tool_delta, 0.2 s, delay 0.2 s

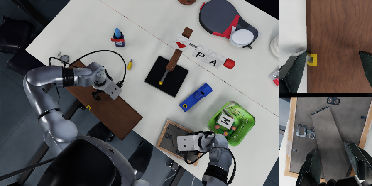R 191 796 -19, -31 95 -1, -3 0 100, 39. L -147 814 184, 3 97 -24, -60 -18 -78, 70. Camera 833, 0 98 22, 100 0 0

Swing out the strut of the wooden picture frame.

R506500492498481499461 L500500500500500500501
